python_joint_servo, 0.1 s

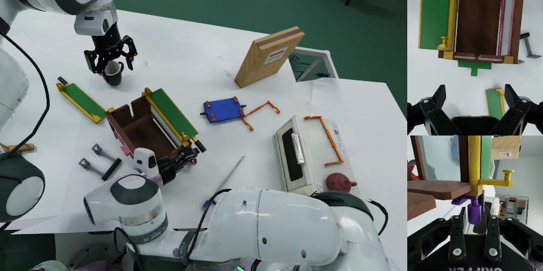R joints 8 16 60 -116 -64 72 48, 391 -84 216, 56 -73 -38, 24 -30 92, 36. L joints -12 36 -11 -47 -6 72 118, 625 172 303, -22 -14 -97, -68 74 5, 87. Camera 150 11 868, 43 -18 -89, -2 -98 19
right.servo_j([0.145, 0.286, 1.053, -2.020, -1.111, 1.264, 0.833])
right.gripper.move(0.036)
left.servo_j([-0.205, 0.633, -0.201, -0.812, -0.101, 1.265, 2.059])
left.gripper.move(0.087)

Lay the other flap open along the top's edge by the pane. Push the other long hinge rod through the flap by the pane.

right.servo_j([0.209, 0.327, 1.054, -1.954, -1.106, 1.196, 0.838])
left.servo_j([-0.198, 0.652, -0.161, -0.799, -0.012, 1.281, 2.126])
